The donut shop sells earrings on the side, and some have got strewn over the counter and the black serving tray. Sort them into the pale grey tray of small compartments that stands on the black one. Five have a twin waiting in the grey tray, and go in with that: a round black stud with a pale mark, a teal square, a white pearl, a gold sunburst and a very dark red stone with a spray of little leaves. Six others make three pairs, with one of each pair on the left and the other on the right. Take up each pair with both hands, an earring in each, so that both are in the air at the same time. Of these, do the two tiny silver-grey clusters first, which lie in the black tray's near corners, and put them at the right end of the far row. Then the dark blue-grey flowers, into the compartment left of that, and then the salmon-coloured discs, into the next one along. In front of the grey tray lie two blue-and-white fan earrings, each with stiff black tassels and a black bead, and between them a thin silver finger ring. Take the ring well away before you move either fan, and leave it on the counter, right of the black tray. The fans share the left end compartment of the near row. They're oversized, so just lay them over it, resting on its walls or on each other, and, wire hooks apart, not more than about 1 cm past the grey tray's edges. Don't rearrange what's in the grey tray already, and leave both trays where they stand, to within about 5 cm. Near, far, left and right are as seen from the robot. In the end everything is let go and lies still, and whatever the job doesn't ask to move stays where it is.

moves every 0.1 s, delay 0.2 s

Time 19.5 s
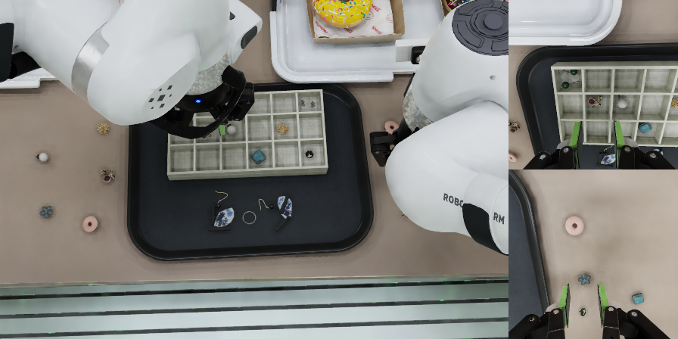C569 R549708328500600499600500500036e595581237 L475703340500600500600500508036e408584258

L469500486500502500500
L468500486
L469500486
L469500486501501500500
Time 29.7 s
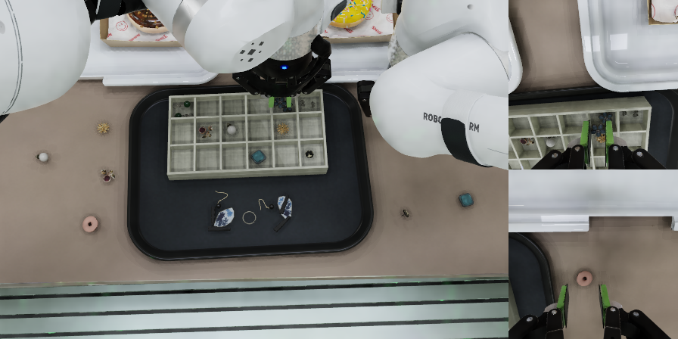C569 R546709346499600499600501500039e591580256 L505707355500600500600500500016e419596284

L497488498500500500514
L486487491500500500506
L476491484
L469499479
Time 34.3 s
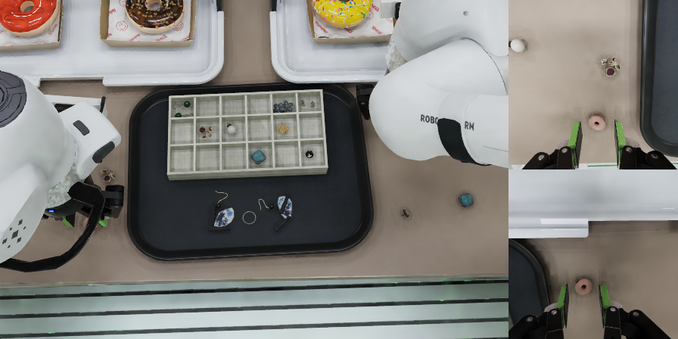C569 R546714347499600499600501500039e591581260 L437713312501600500600499500038e392585221

R500506501 L500507500
R500506500 L500506500
R500504500 L501504501
R501501500501500500461 L500500500500500501461
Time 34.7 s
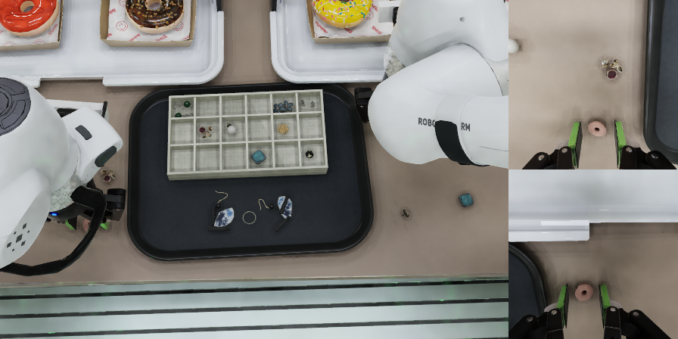C569 R546716347499600499600501500039e590581261 L437716312501600500600499500038e393585223

R500500500501500500461 L500500500500500501461
R500500500500500500464 L500500500500500500464
R500500500500500500473 L499500501500500500473
R500500500500500500479 L499500500500500500479
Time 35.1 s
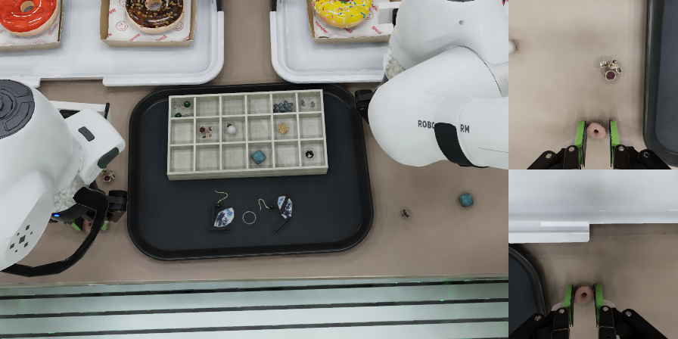C569 R546716348499600499600501500020e590581262 L438716312500600500600500500020e394585223

R500500500500500500479 L499500500500500500479
R500500500500500500479 L500500500500500500479
R500493500 L500493500
R500487500 L500486500
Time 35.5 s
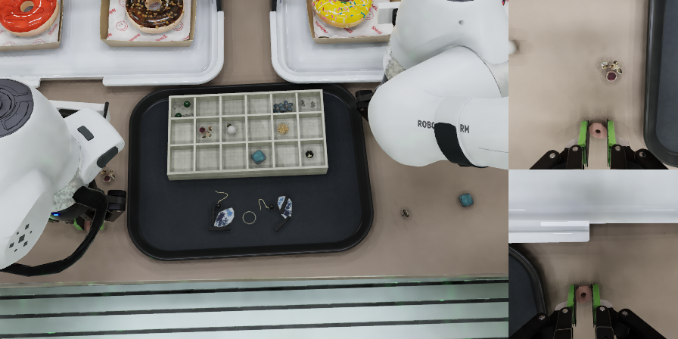C569 R546716348499600499600501500020e590581261 L437716312500600500600500500020e393585223

R494476500 L505475504
R488472501 L510471507500498500490
R478476502 L514478510
R473482503 L514486511500497501490
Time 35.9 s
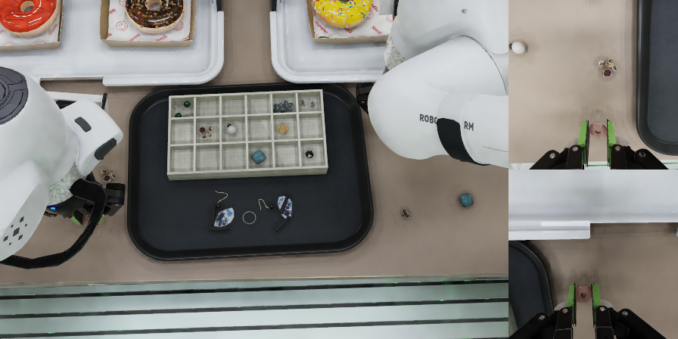C569 R544708348499600500600501500020e590581259 L440707313501600500600499501020e393586220

R468490504 L513494510
R468493505 L512495510500498501490
R468497505 L510496508
R468498505 L510497507500498500490
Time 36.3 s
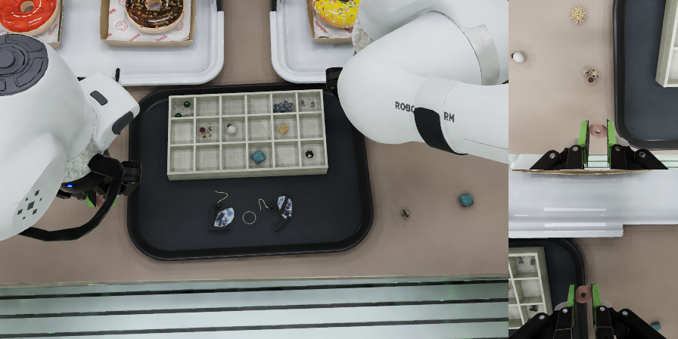C569 R532703350499600499600501500020e589581260 L445703317500600500600500505020e394585223

R467499505 L510498507
R468499506 L510498507500498500490
R468499506 L509498507
R468499506 L509498507500498500490
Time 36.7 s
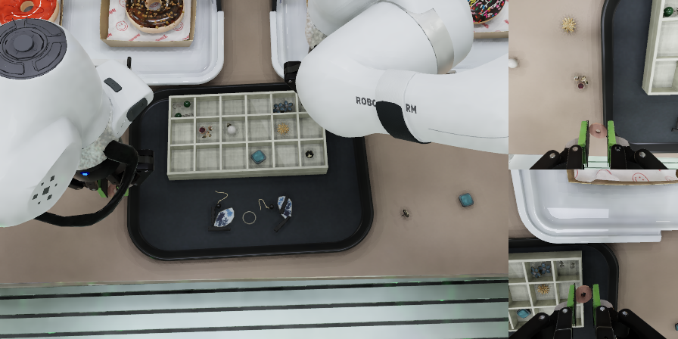C569 R518702351499600499600501500020e586583268 L449702320501600500600499507020e396584227

R467501505 L508499507
R467502505 L509500507500498500490
R471506505 L509500507
R476508505 L509499507
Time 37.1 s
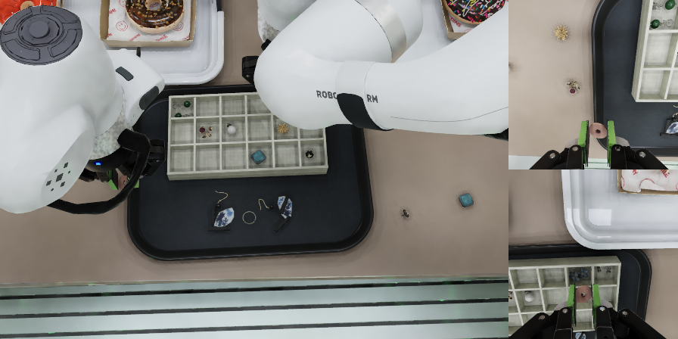C569 R504703353499600499600501500020e582587276 L452702323501600500600499509020e398583230

R487510503 L508499507500498501490
R494510502 L509500507
R499506501 L509500507
R499504501 L509500507500498500490
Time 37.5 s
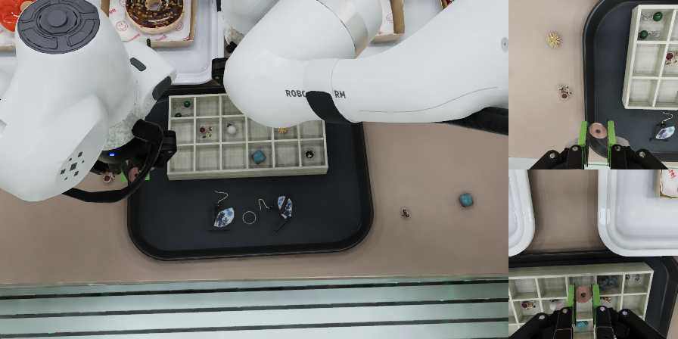C569 R498707354499600499600501500020e579590282 L456702325500600500599500511020e400582234

R500502501501500500514 L508499507
R500501501501500500512 L510500507
R502494499500500500509 L510500508500498500490
R504487498 L510500508
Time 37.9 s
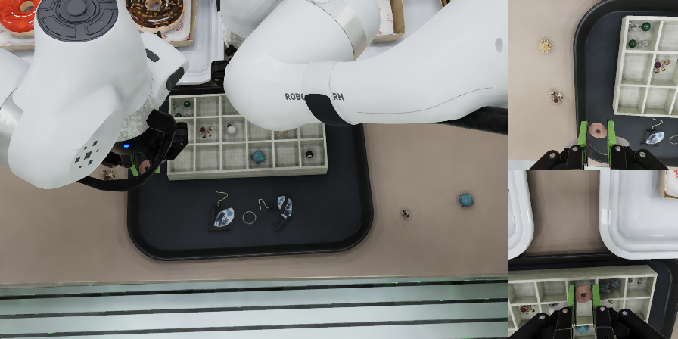C569 R497708355499600499600501500027e579590282 L459702328500600500599500513020e401582239

R514486489 L511500509500498500490
R523490482 L513499509501498500490
R529497476 L515500512501497500490
R527498478 L517500513500497500490
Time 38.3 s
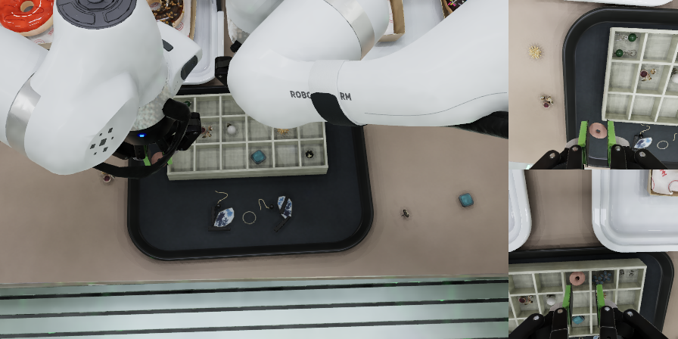C569 R502704351500600499600500500029e581587277 L464702331501600500599499516020e403582244

R526500478 L523500517500496501490
R526500478 L527500520500495501490
R527499478 L529499522500495501490
R528499478 L527500522499496500490
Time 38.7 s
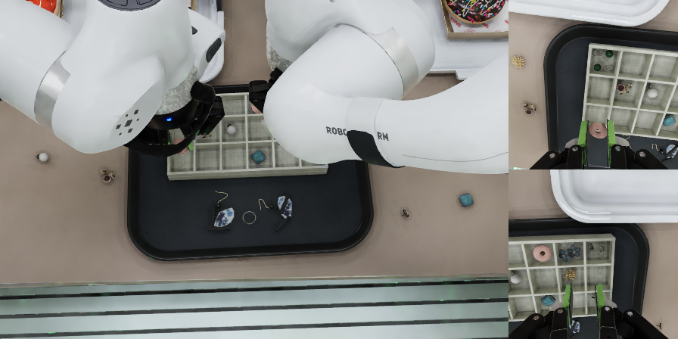C569 R513703342500600499600500500029e585583264 L473702337500600500598500521020e406583253

R528499479 L527499521500496500490
R527500478 L528499520500495500490
R526499478 L529500520500495501490
R526499478 L528501521500495501490
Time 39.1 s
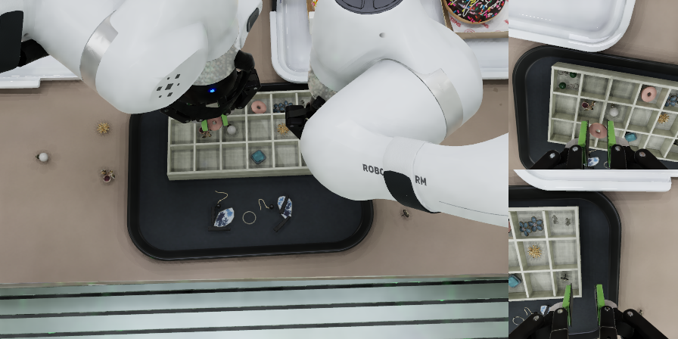C569 R525703333500600499600500500029e590581251 L484702346501600500596499528020e410586267

R527499478 L525505519500496501490
R527500478 L522508516500496500490
R525500479 L514510509
R522501480 L507510505
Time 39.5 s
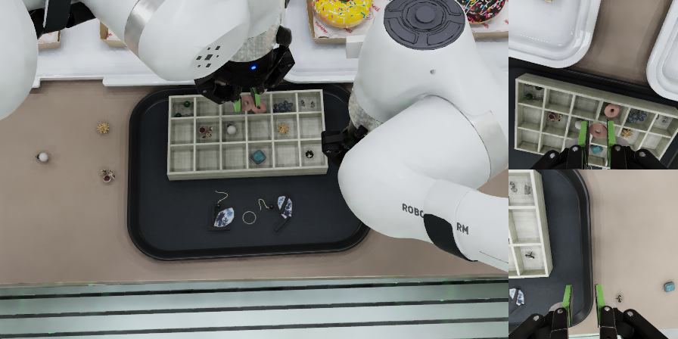C569 R536703324500600499600500500029e595581238 L494704354501600500594500534020e414591277

R519502483 L501506501
R517503485 L501503501
R514505488 L501502500500500500514
R511506489 L501501500500500500512
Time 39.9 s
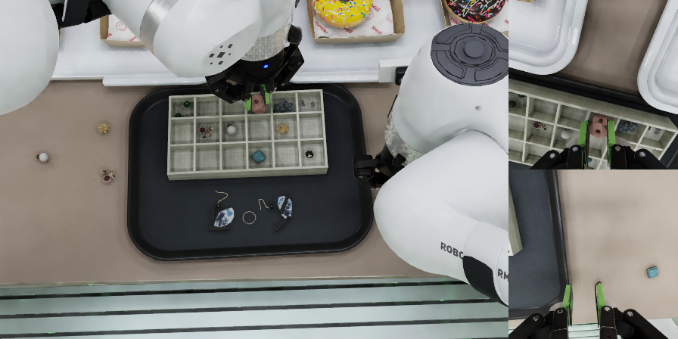C569 R544704317500600499600500500029e599582228 L495707355501600500594500534020e415593281

R507508492 L499494500500499500509
R505509495 L497487499
R502506498 L484486495500498500500
L472490492500497500500
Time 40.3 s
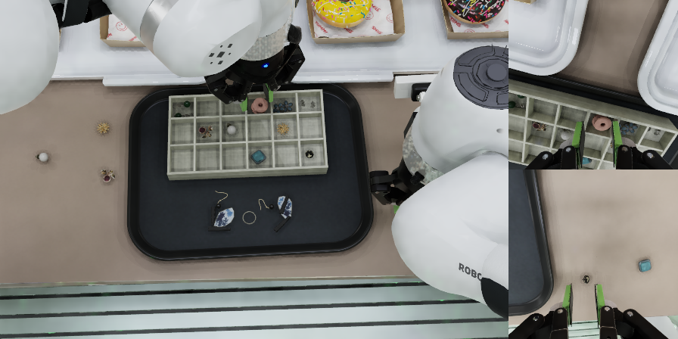C569 R548708314500600499600500500029e601584224 L495705355500600500594500535029e414592279

R498499500 L464497491500495500500
L467499491501495500500
L469500490501496500500
L468500491500496499500
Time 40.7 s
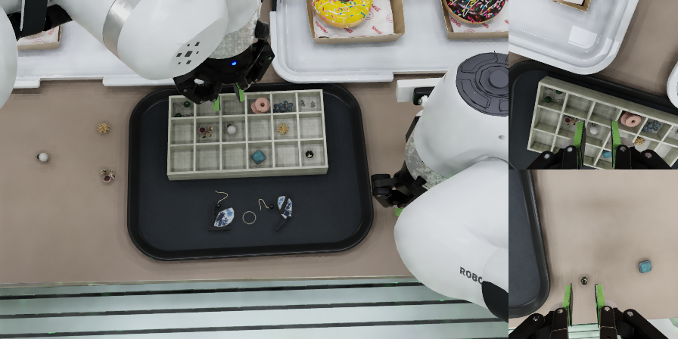C569 R548708314500600499600500500029e601583224 L482703352500600500591501541029e411588271

L467499492500495499500
L467499492500495499500
L468500490500496500500
L468500491500496499500
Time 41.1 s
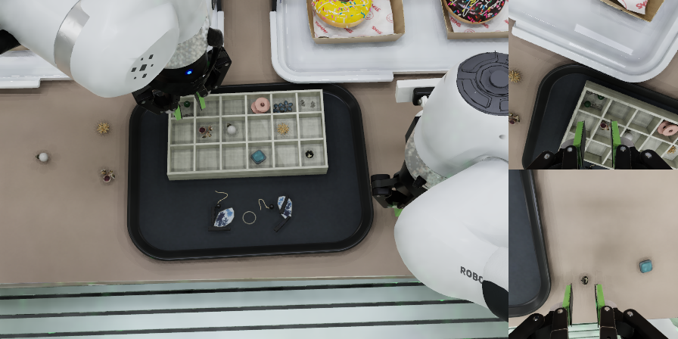C569 R548708314499600499600501500029e601583224 L468703349500600500588500547029e407584262

L468500492501496499500
L468499492501495499500
L467499491500495500500
L468499492500496500500
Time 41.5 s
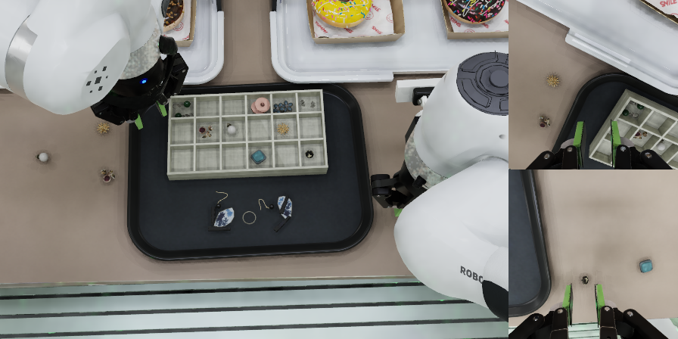C569 R548708314499600499600501500029e601583224 L454703346500600500585500553029e404583253

L468500491500496500500
L468500491500495499500
L467499491501495499500
L467500492501496500500
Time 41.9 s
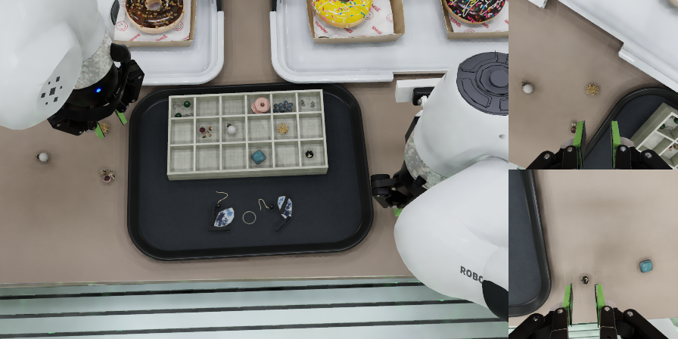C569 R548708314499600499600501500029e601583224 L440703342500600499581501559029e401582245

L470501492500496500500
L474502493500496500500
L484501496
Re496501497 L488501496
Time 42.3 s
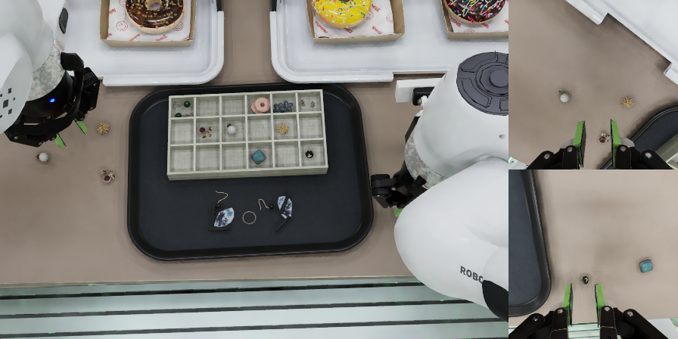C569 R548708314499600499600501500029e601583224 L427704340500600499577500564029e400582239

Re495501497 L488502497501498500500
L486503497
L489503498
L493503498500499500500
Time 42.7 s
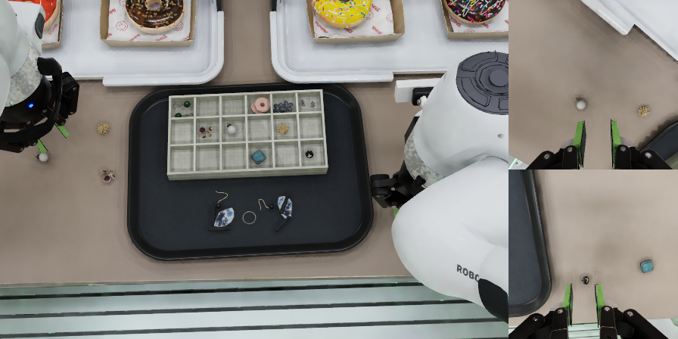C569 R548708314499600499600501500029e600584224 L422705338500600500575500566029e399582237

L493503499
L494503499
L496504500
L496506499
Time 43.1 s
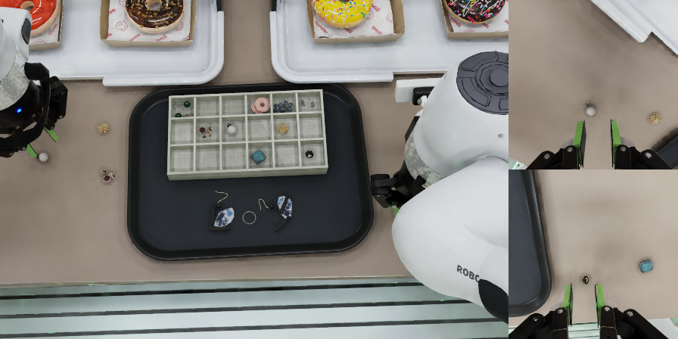C569 R548708314499600499600501500029e600584224 L419706337500600500575500566029e399582236

L496507500500499500500
L498505500
hold
hold
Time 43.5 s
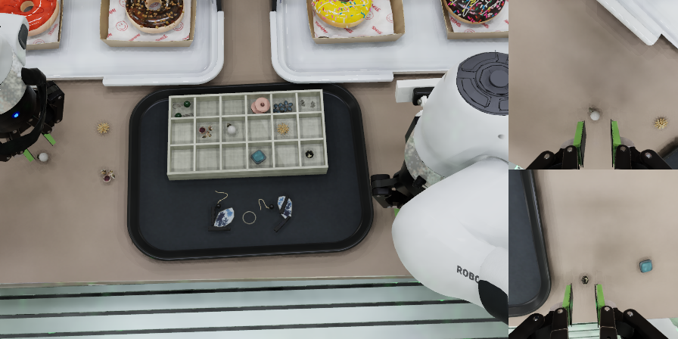C569 R548708314499600499600501500029e600584223 L418708337500600499574501567029e399582237

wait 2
R500506500 L500505499501498500500
R501511500 L499510497501497500500
R500510501 L499510497
R500508502 L500508499500498500500
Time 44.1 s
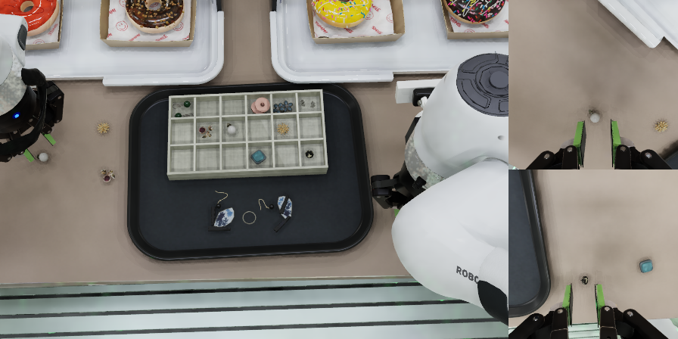C569 R549710313499600499600501500029e600583224 L418710336500600500573500569029e399582238

R499506501 L500506500
R499509500 L500509499500498500500
R499507500 L499507500
R500506501 L500506500
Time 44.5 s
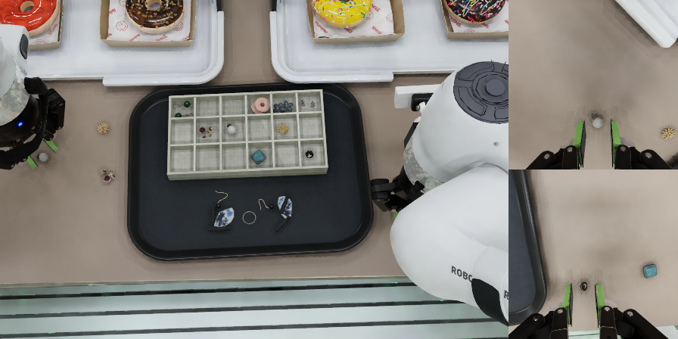C569 R549713314499600499600501500029e599583227 L417713336500600500571500570029e399582239

R500507501 L500506501
R499507501 L500507500
R499505500 L500505501
R499501500500500500471 L500501500500500500470
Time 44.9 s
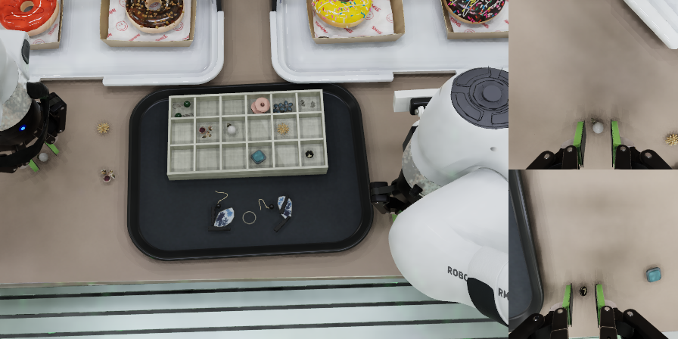C569 R549716314499600499600501500029e598582229 L418715336500600500571500571029e399582241

R499500500500500500471 L500500500500500500470
R499500500500500500474 L500500500500500500473
R499500500500500500483 L500500500499500500482
R499500500500500500490 L500500500499500500489
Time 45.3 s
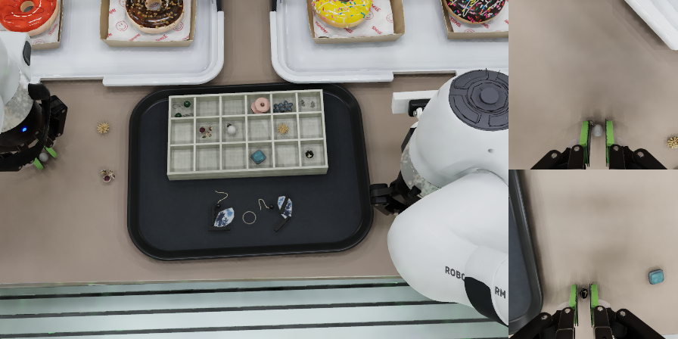C569 R549716314499600499600501500011e597582230 L418716336500600500571500571010e399582242

R500500500500501500490 L500500500500500500489
R500500500500501500490 L500501500500500500489
hold
hold
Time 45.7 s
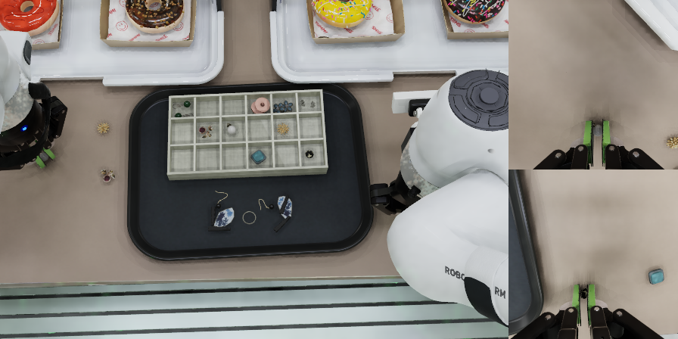C569 R549716314499600499600501500011e597582230 L418716336500600500571500571010e399582242

hold
R500493500 L500493500
R499486501 L500487500
R494476503 L507476501500503499490
R490472506 L513471501500505499490
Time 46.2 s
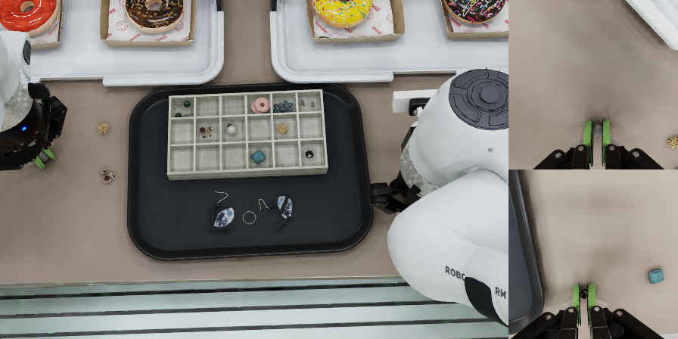C569 R548713314499600500600501500011e598582228 L418714336500600500571500571010e399582240

R482477511 L523475501500508500490
R478483515 L527481502500511500490
R474491518 L531490503500512500490
R473494519 L530492504500512500490
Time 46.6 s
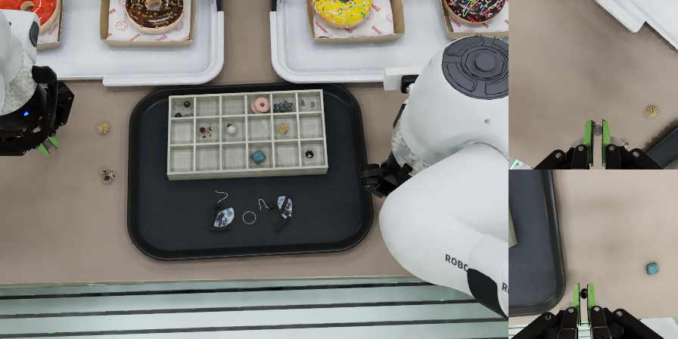C569 R541704318499600500600501500010e598583228 L426704337500600500579500562010e399582236

R473497518 L531496504500512500490
R472498518 L531497504500512500490
R472500519 L529498504500512500490
R472502519 L529499504500512500490
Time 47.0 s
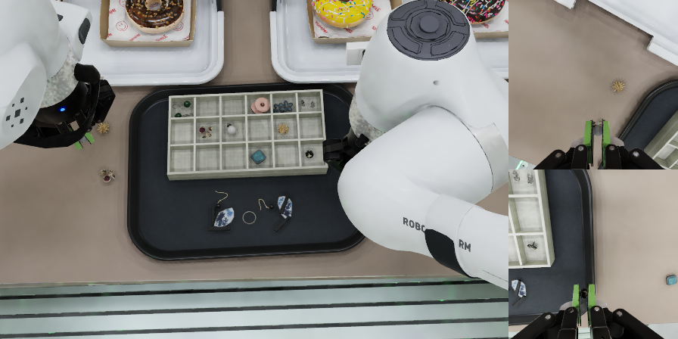C569 R529702325499600499600501500010e592581240 L438702338500600500589500546010e400582239

R476507517 L530499504500512500490
R478509515 L530499504500511500490
R488511510 L529498505500511500490
R495510505 L529498505500512500490
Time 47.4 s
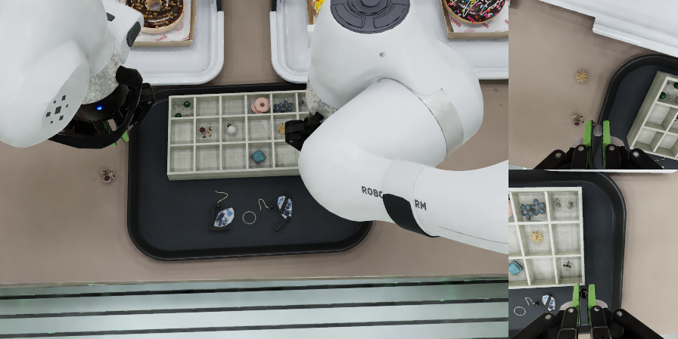C569 R519704332499600499600501500010e588581251 L451702339500600500595500530010e402582245

R501507502 L529499504500512500490
R500504501 L530499504500511500490
R500502501501500499526 L529499504500511500490
R501502501501500499526 L529498504500512501490
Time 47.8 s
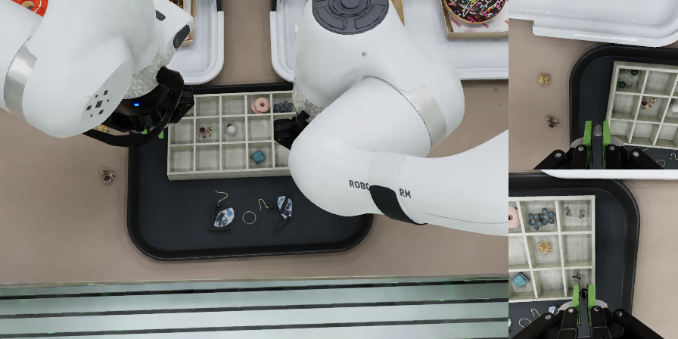C569 R517707333499600499600501500010e587581256 L463702340501600500599499513010e404582252

R502495501500500500525 L530499504500512501490
R504488501500500500516 L531499504500512500490
R516486497500500500507 L531499505500512500490
R527490492 L530500505501512500490
